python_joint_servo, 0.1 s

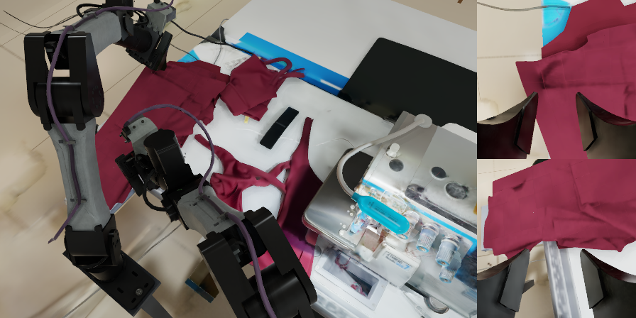R joints 68 132 89 18 -11 -5, 208 334 70, 16 90 -41, 98 -18 -1, 67. L joints 36 125 101 -28 20 33, 466 532 94, 67 5 -74, -4 -99 -11, 50. Camera -17 -92 754, 45 32 -84, 58 -81 0
right.servo_j([1.184, 2.295, 1.547, 0.321, -0.196, -0.085])
right.gripper.move(0.067)
left.servo_j([0.623, 2.179, 1.763, -0.492, 0.354, 0.575])
left.gripper.move(0.050)

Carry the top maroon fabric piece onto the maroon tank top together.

right.servo_j([1.209, 2.395, 1.705, 0.271, -0.194, -0.086])
right.gripper.move(0.066)
left.servo_j([0.638, 2.237, 1.820, -0.449, 0.398, 0.603])
